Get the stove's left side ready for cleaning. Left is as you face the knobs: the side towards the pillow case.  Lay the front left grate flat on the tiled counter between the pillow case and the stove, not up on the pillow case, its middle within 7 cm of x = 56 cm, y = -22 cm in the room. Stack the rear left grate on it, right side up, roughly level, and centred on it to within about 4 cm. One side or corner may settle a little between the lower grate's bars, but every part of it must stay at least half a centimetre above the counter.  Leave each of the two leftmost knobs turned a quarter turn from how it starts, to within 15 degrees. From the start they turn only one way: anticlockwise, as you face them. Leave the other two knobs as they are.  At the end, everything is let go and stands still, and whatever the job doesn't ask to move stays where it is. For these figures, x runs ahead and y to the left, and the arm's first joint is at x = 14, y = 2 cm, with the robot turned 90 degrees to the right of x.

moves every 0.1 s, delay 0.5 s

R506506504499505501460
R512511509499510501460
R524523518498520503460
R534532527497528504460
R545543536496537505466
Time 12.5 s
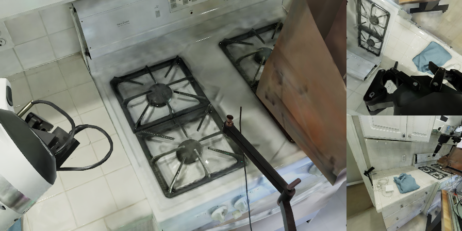C556 R436665331496595530441522422084e521609223

R551550541496542505474
R555554544496546505483
R556556545495547505493
R556556546495548505500
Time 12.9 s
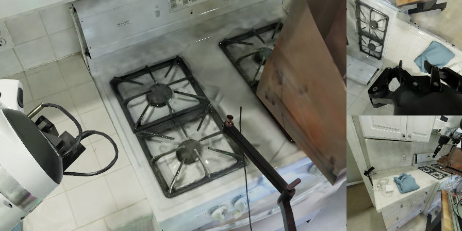C556 R439669332497596529433519429059e520609223

R556556547495548505500
R555556547495548505500
R555557547495549506500
R554556548494549506500
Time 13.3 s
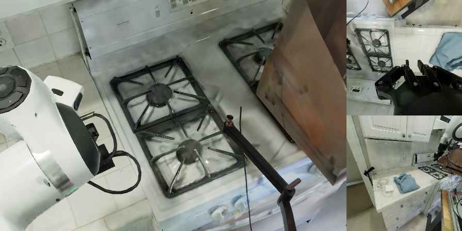C556 R454683343502597524408511461028e513606224

R554555550494549506500
R554554552493549506500
R554555553493549506500
R552554552494547505500
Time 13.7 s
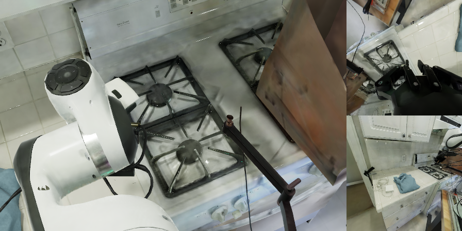C556 R471700354506598517400505508029e504602234

R551552551494545505500
R544546546495537503500
R539540542496530502500
R530531535497519501500
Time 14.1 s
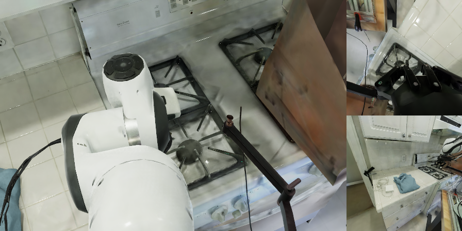C556 R488716365504600508416499554029e497601252

R523524530498511500500
R516516523499506500500
R512510518
R508505513
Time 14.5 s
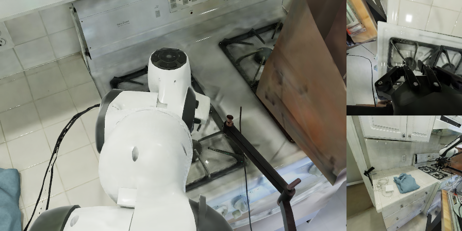C556 R502730376501600502446499584029e493604272

R506502510
R504501508
R503500507
R503500506
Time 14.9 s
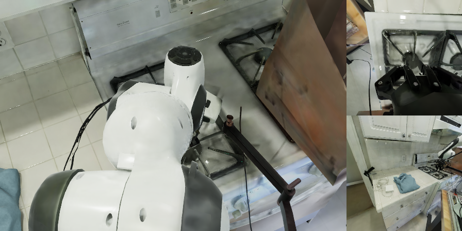C556 R509737383501600499456501590029e491608284

R502501504
R501501502
hold
hold
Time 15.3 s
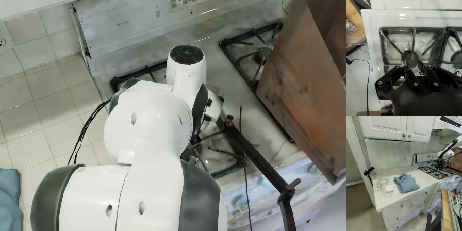C556 R510738384501600500457501590029e491609286

R499499498
R499499498
R499499498
R499499498
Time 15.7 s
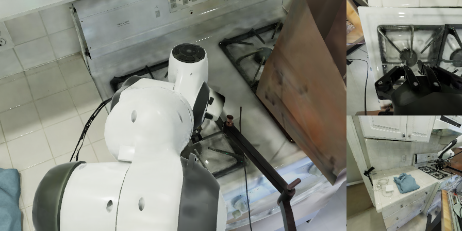C556 R511739386500600500458500591029e491610287

R499499498
R499499499
R499498499
hold
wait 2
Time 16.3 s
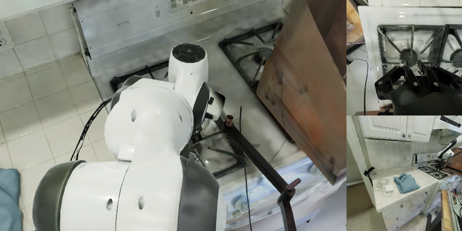C556 R511739386500600500457501590029e491610287

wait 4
R500506499
R500512499
R501519499
R502525500
R503528501
R503527502
R503525503
R503519503
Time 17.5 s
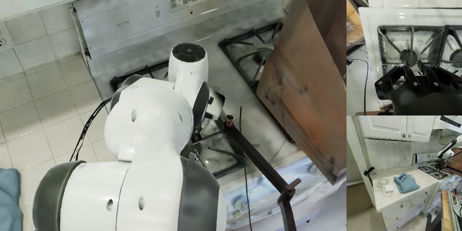C556 R510739386500600499457501590029e491610287

R504517503
R504516503
R504516503
R504518503
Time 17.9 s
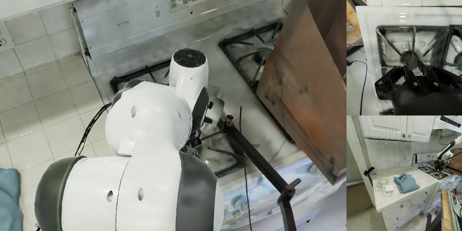C556 R510744385499600498457501590029e490612290

R503516503
R503514503
R503511503
R503509503
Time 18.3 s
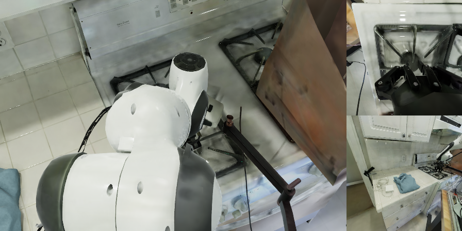C556 R510747385499600498457502590029e490613292

R503508503
R503508503
R503508502
R502506500
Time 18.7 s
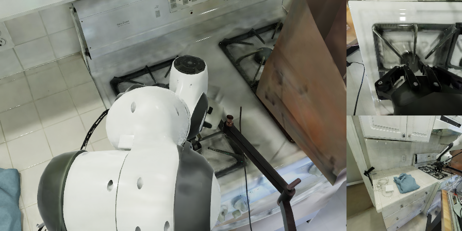C556 R510749385499600498457502590029e490614293

R501503500
hold
hold
R499498500
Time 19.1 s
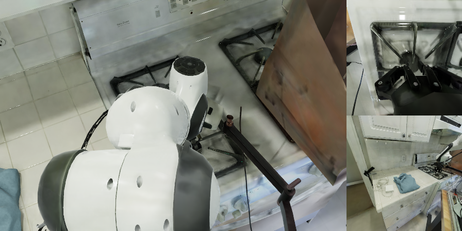C556 R511750386500600499457501590029e490614294

R499498500
R499498500
R499498499
R499498499
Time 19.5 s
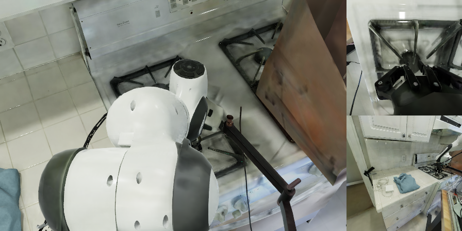C556 R511751386500600499457501590029e489615294

R499498499
R500498499
R500498499
R500498499
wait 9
R500500500500501500471
R500500500500501500471
R500500500500501500474
R500500500500501500483
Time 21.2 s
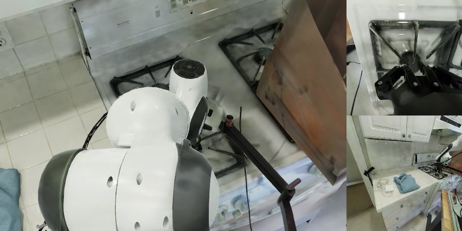C556 R511751386500600500457500590029e489614294

R500500500500501500491
R500500500500501500491
R500500500500501500491
hold
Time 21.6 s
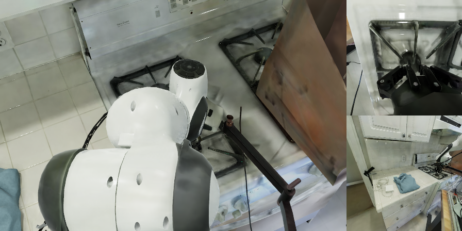C556 R511751386500600500457500590013e489614294

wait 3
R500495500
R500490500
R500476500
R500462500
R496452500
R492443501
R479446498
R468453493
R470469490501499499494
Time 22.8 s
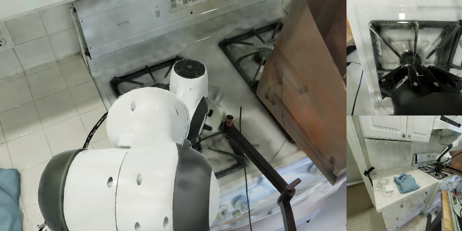C556 R511751385500600499458501591009e490614293

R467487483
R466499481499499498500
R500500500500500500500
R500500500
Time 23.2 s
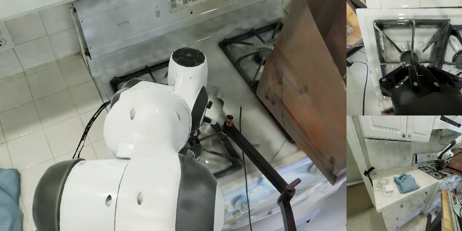C556 R508739385499600500459500591003e490610287

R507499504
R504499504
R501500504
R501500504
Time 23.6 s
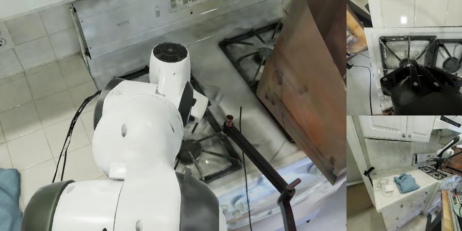C556 R498733381497600500459499591000e490606280

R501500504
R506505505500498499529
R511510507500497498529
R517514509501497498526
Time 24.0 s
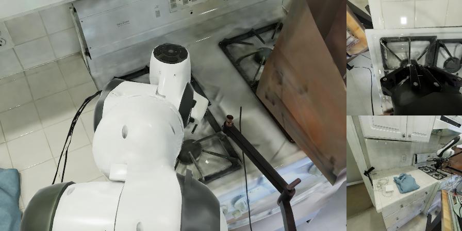C556 R499733381497600500460499592000e490606279

R521519511501497497517
R522522512500497497509
R522524512500496497500
R516522512500497497500
R510519511500497498500
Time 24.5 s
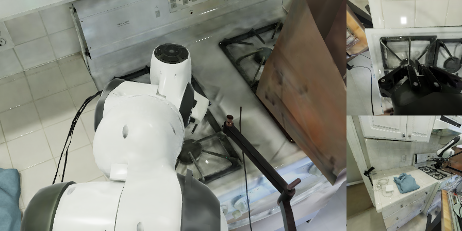C556 R499733381497600500460499592015e490606280

R506519511500498498500
R504520510
R503522510
R503522509
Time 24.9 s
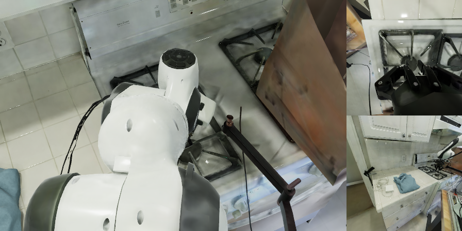C556 R505738382499600501459499591029e490608283

R502520509
R501515509
R501514509
R501513509
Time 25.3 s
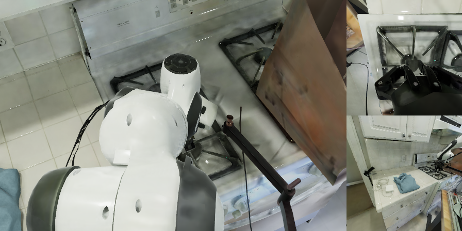C556 R506742382500600501459499591029e490609285

R501515509
R501515509
R501513509
R501511508
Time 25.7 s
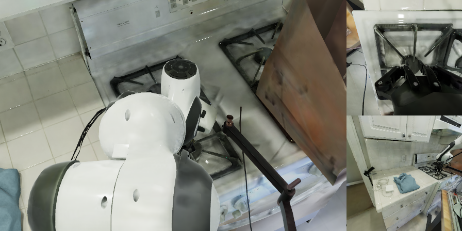C556 R507746383501600501459499591029e489611288

R501508509
R501507509
R501506509
R502506509
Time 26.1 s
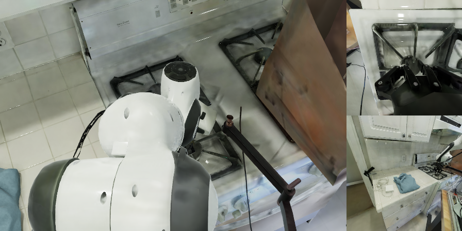C556 R507748383501600501459499591029e488611289

R502506508
R502505506
R501503503
hold
